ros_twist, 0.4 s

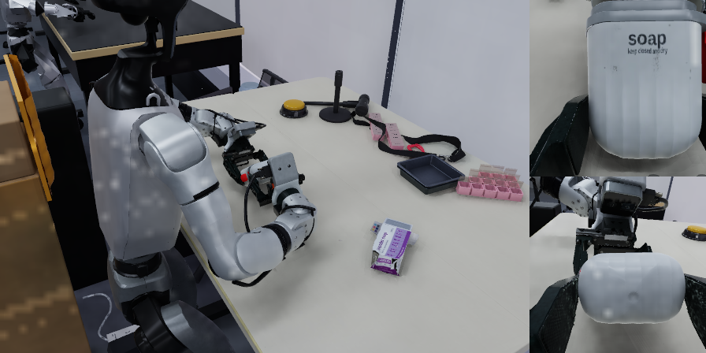R 244 4 82, 12 99 2, 99 -12 11, 68. L 247 59 37, -1 -94 -34, -100 0 3, 67. Camera -193 -736 612, 43 73 -53, 86 -50 0

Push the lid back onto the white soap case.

right_twist: {linear: {x: 0.005, y: 0.014, z: -0.005}, angular: {x: -0.40, y: 0.23, z: 0.23}}
right_gripper: {position: 0.027}
left_twist: {linear: {x: 0.003, y: 0.002, z: 0.000}, angular: {x: 0.00, y: 0.00, z: 0.00}}
left_gripper: {position: 0.027}
